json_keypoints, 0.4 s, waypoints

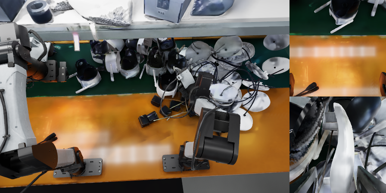R 365 -274 104, 84 9 -54, 38 -81 44, 47. L 270 271 308, 45 0 -89, 0 -100 0, 98. Camera -143 -39 829, 51 -3 -86, -5 -100 1
{"right": {"points": [264.3, -285.4, 168.9, 352.0, -246.7, 89.3, 377.3, -301.3, 118.9]}, "left": {"points": [215.6, 271.5, 415.1, 269.7, 212.3, 308.1, 269.6, 330.5, 307.8]}}

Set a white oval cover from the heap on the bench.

{"right": {"points": [264.8, -286.3, 167.3, 353.0, -250.3, 87.2, 377.2, -304.0, 116.9]}, "left": {"points": [215.6, 271.5, 415.1, 269.7, 212.3, 308.1, 269.6, 330.5, 307.9]}}
